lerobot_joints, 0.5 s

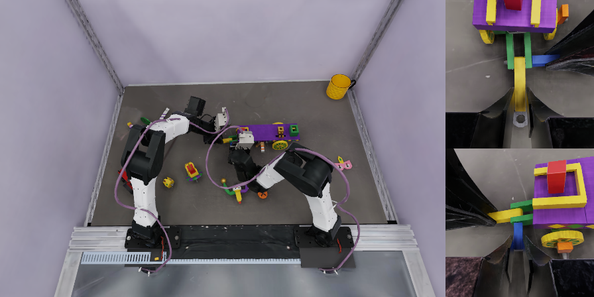R joints 53 117 45 52 40 27, 358 7 38, 95 19 -26, 12 -96 -24, 11. L joints -21 118 79 -23 44 53, 397 56 40, 7 -77 -63, -100 -9 0, 13. Camera -162 12 954, 49 4 -87, 0 -100 -4
{"right_j1.pos": 53.0, "right_j2.pos": 116.8, "right_j3.pos": 45.5, "right_j4.pos": 52.4, "right_j5.pos": 40.4, "right_j6.pos": 26.9, "right_grip.pos": 13, "left_j1.pos": -20.6, "left_j2.pos": 117.6, "left_j3.pos": 79.1, "left_j4.pos": -22.8, "left_j5.pos": 44.0, "left_j6.pos": 53.0, "left_grip.pos": 15}

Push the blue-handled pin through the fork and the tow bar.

{"right_j1.pos": 52.6, "right_j2.pos": 116.8, "right_j3.pos": 46.2, "right_j4.pos": 52.2, "right_j5.pos": 39.7, "right_j6.pos": 27.2, "right_grip.pos": 0, "left_j1.pos": -20.6, "left_j2.pos": 117.6, "left_j3.pos": 79.1, "left_j4.pos": -23.2, "left_j5.pos": 43.9, "left_j6.pos": 52.9, "left_grip.pos": 0}
